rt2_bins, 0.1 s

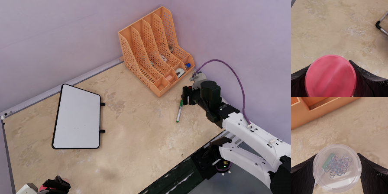R 300 -366 88, 79 -21 -57, -26 -97 -1, 63. L 270 354 125, 87 28 -39, 31 -95 1, 49. Camera 138 -2 740, 37 -22 -90, -53 -85 -1

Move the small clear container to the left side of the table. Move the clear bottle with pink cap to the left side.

0 128 150 128 128 128 140 190 126 144 122 128 128 136 233
